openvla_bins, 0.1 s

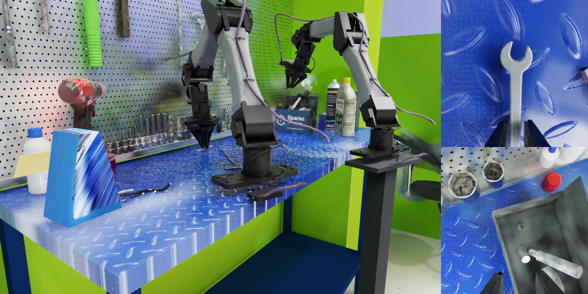R 304 -267 1442, -25 75 61, 84 -15 53, 20. L -52 -7 1088, 9 95 29, 94 1 -34, 9. Camera 241, -1 -98 -21

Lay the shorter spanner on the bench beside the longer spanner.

128 128 128 127 128 128 53 140 126 132 130 117 127 0
